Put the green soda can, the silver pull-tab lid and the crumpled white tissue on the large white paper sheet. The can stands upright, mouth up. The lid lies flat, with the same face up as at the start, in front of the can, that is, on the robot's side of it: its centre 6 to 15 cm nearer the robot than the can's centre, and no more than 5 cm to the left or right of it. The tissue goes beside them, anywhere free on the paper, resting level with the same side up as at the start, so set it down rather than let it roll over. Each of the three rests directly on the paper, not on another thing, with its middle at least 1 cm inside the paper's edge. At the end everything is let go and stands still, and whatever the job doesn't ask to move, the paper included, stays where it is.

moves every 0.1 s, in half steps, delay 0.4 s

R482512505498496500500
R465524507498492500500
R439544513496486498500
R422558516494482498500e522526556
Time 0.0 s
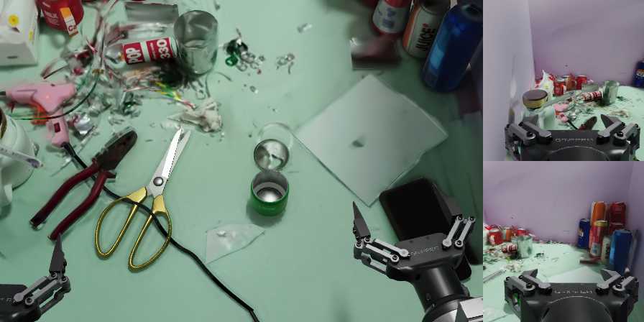C564 R543715343477527593597499524102e584688186 L430711328499526597600500501102e424684164

R412564517492480499500e521528564
R413566515492480497500
R415566513494480498500
R419564512494482498500
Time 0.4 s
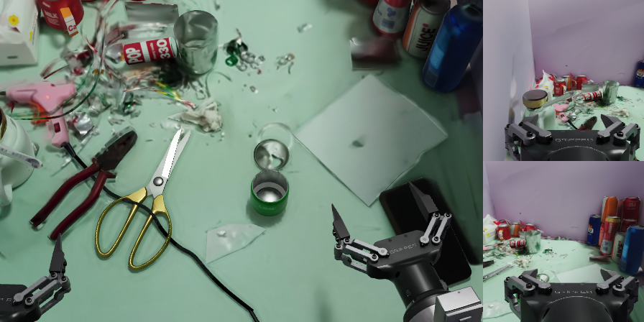C564 R534720345471529591595499531102e585691191 L430711328499526597600500501102e424684164

R437552509494486498500
R449538506496488498500e503514540
R476520502498494498500e508506523
R492508499
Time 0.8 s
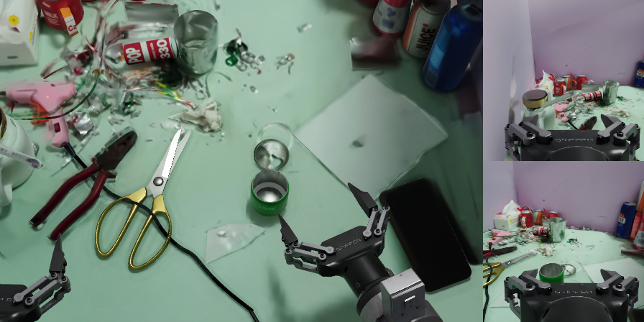C564 R517733347459534585590499544102e586696202 L430711328499526597600500501102e424684164

hold
hold
hold
R493514511500500500478
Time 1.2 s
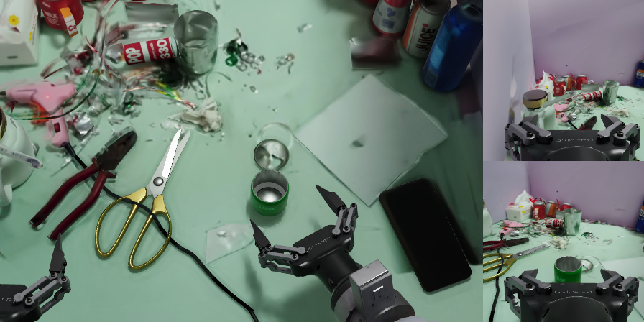C564 R509739348454536581587499549102e586699209 L430711328499526597600500501102e424684164

R488526523500500500478
R481534531500500500483
R479538534
R481536531e493514542
R484530525e499510538
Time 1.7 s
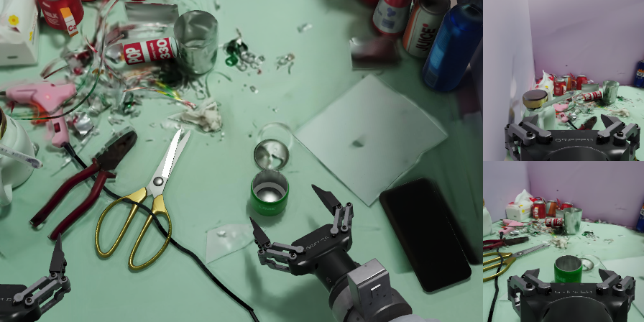C564 R509741350454537581587499549091e585700211 L430711328499526597600500501102e424684164

R489522517
R493514511
R496506506500500502465
R496502502500500502465
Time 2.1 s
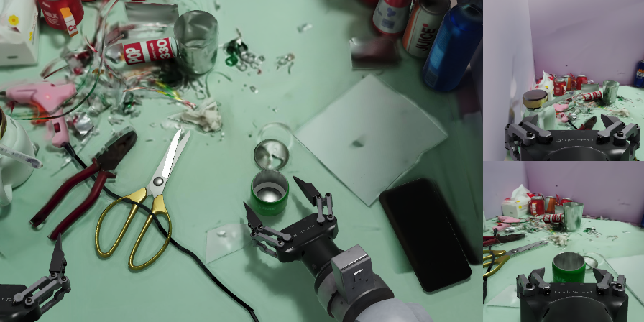C564 R505748356454536581587499549080e582703217 L430711328499526597600500501102e424684164

R496500500500500500475
R498498500500500500491
R498498500500500500491
R498498500500500500491
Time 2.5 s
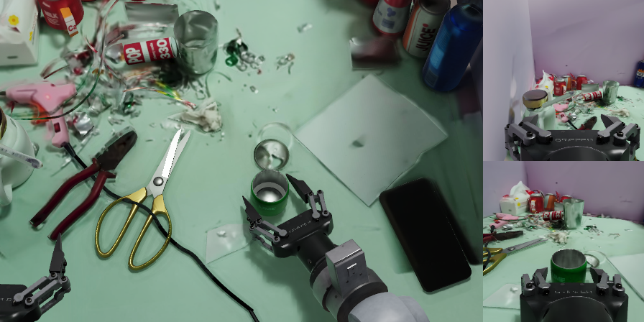C564 R504750358454537581587499549063e582703220 L430711328499526597600500501102e424684164

R498484500
R500468500
R500458502e520494506
R504458502e524494506
R500474500
R500488500
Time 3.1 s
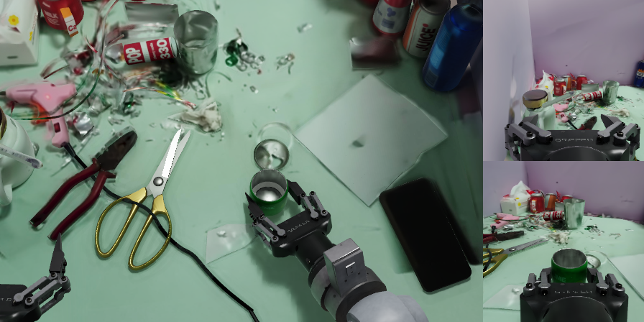C564 R504749358454537581587499549054e582703220 L430711328499526597600500501102e424684164

hold
hold
R515498517500506500490
R527498536500514500490
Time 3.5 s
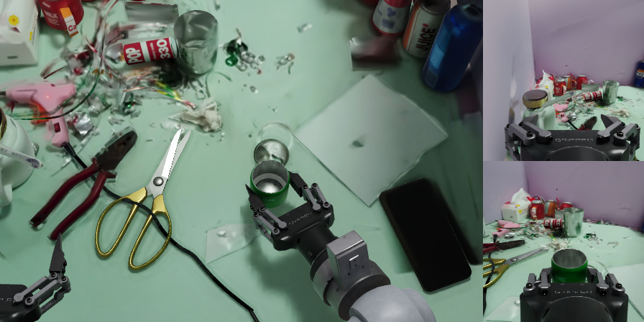C564 R504743358454537581587499549054e584703221 L430711328499526597600500501102e424684164

R549500562500526500490
R564502575500532500490
R574502578500536500490e469514534
R576502576500536500490e475512540
R573502568500534500490
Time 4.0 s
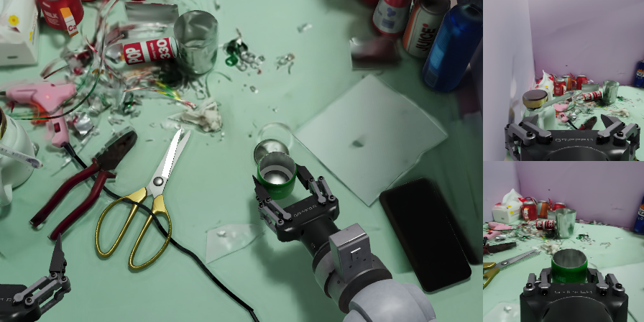C564 R508742363460537584590499543054e583704223 L430711328499526597600500501102e424684164

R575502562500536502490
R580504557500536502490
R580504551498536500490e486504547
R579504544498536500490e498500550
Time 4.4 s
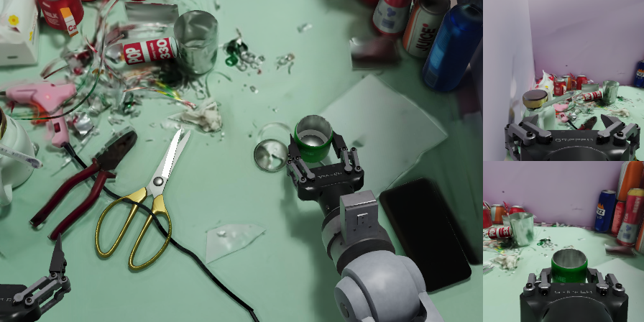C564 R523742378483536592598499519054e576706229 L430711328499526597600500501102e424684164

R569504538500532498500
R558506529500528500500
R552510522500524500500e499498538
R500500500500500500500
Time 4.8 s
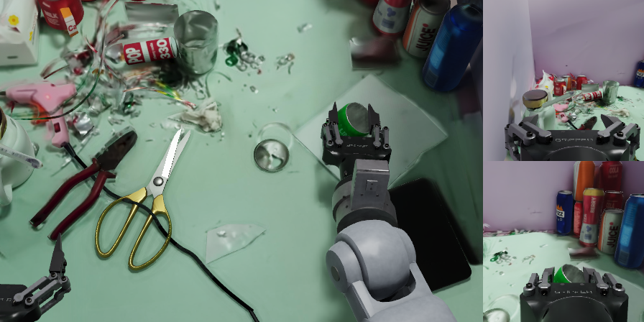C564 R539742389507537593600500492046e569708236 L430711328499526597600500501102e424684164

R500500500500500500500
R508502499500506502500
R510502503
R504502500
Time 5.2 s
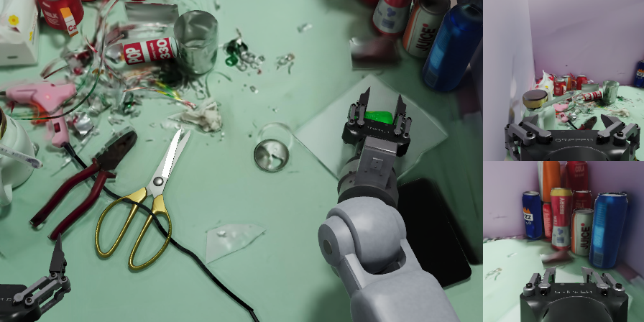C564 R549743394523536590597500475043e567708243 L430711328499526597600500501102e424684164

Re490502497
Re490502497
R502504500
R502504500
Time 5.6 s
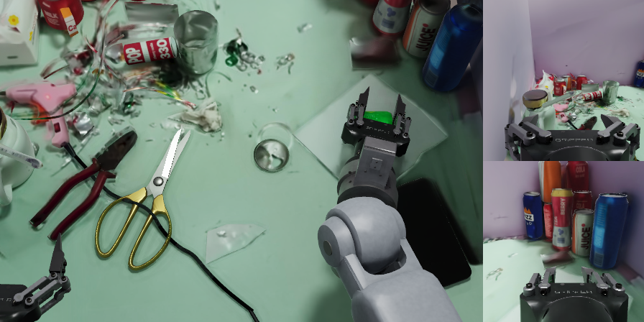C564 R550743394524536590597500474043e568708243 L430711328499526597600500501102e424684164

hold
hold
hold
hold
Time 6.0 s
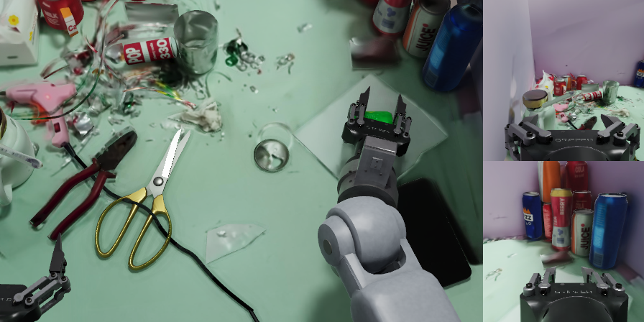C564 R550743394524537590597500474043e567708243 L430711328499526597600500501102e424684164

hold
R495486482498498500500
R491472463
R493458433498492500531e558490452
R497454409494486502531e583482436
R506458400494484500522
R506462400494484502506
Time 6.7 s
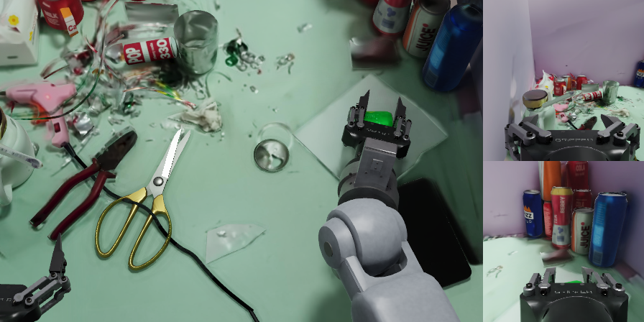C564 R549742392524538589597500475043e568708240 L430711328499526597600500501102e424684164

R509476418494488502500
R509476439498492500500e556470454
R503486468e538480481
R499492490
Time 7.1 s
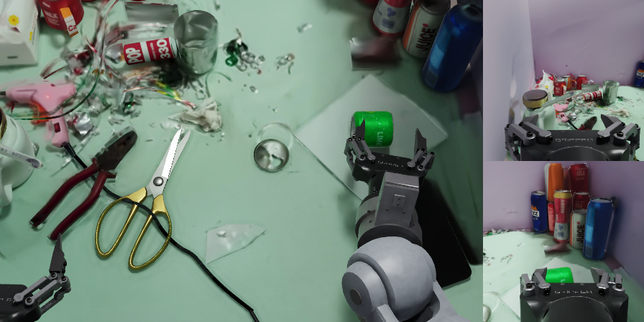C564 R550735374516543589599499483073e581705228 L430711328499526597600500501102e424684164

R496496500
R498496500
R498496500
R498496500
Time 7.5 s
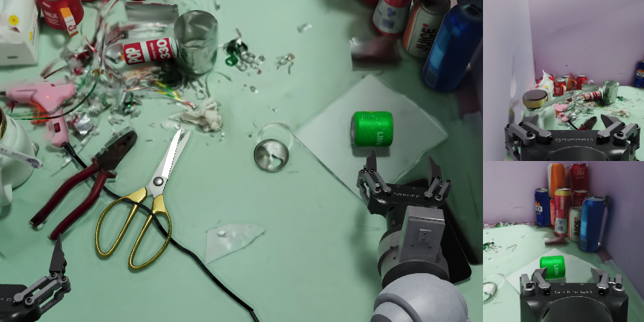C564 R551733364511545589599499488073e589700219 L430711328499526597600500501102e424684164

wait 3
R502500502500502504500e500500502
R511500511499508508500e495504508
R528496522501516514500e487508517
R542498531500524524500e480514524
R549502536498532530500e473516532
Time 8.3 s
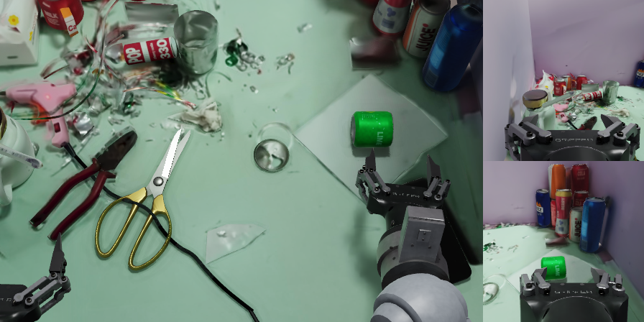C564 R551732363511545589599500488073e589700219 L430711328499526597600500501102e424684164

R553504538495538536500e467518539
R551510536494540544500e462518545
R545516534492542548500e460518547
R536524527488542551500e458516553
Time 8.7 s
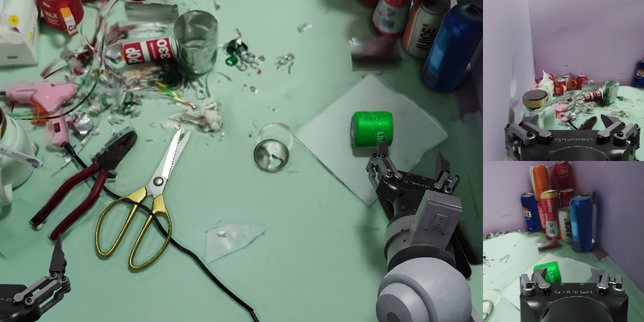C564 R556732368516547587596513475073e587702223 L430711328499526597600500501102e424684164

R516526523486540555500e455514555
R501528518483538557500e455510557
R479526514481534557500e455508557
R461520511481528557500e457504555
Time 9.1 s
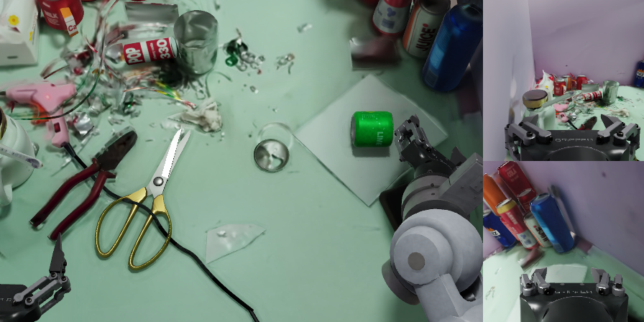C564 R565735374523559578576539448073e580705232 L430711328499526597600500501102e424684164

R445512510482522555500e460502551
R441506505482518551500e462500547
R437498505484512545500e467498541
R444494504487508537500e473498534
